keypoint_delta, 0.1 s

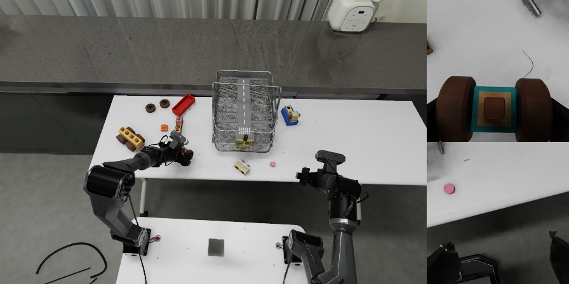R 341 739 310, 10 87 49, 97 2 -24, 80. L -139 884 494, 36 78 51, 80 3 -60, 75. Camera 938, -1 85 53, 100 1 0

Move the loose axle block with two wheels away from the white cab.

R508501513514496509505489510 L502514503489500509507506487
